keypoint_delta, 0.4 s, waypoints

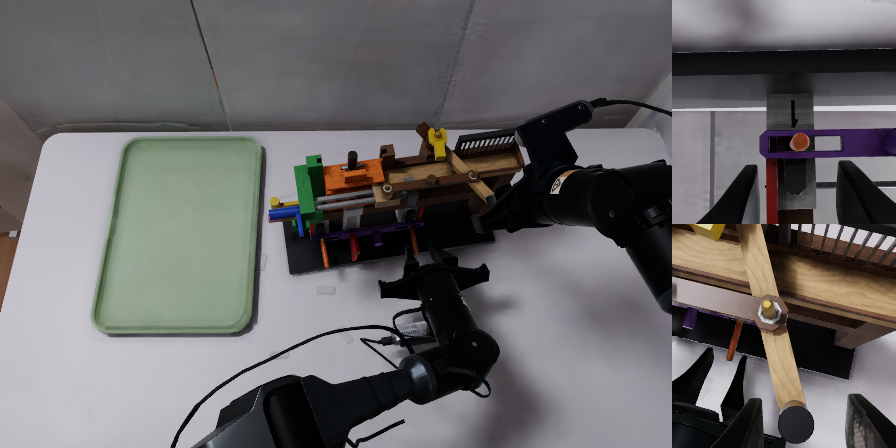R 217 606 311, -20 87 45, 91 0 41, 35. L 135 796 310, -14 50 85, -99 0 -16, 33. Camera 864, 0 91 41, 100 0 0

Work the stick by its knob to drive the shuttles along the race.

R498504500495500498503500502 L501500499496501498505501500
